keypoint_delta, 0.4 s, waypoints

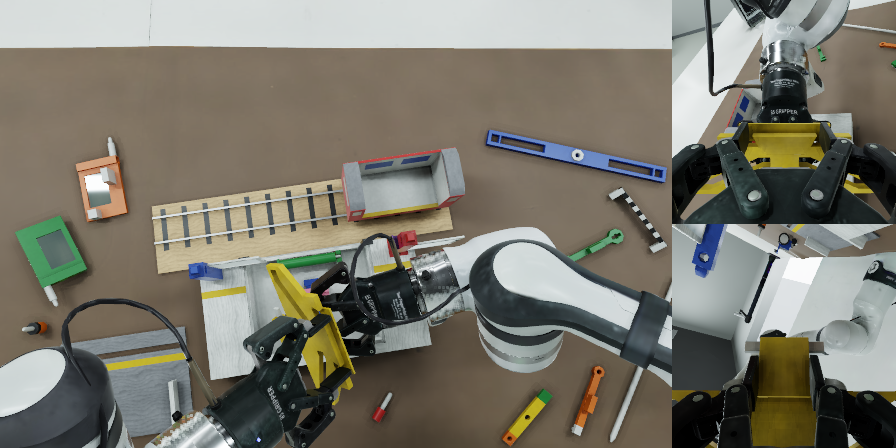R -42 652 -44, -95 14 -29, 32 39 -86, 40. L 5 576 -60, 67 54 50, 33 39 -86, 73. Camera 873, 1 99 15, 100 -1 0

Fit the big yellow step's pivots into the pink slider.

R500500500513515466487484534 L502500500502502497499499505
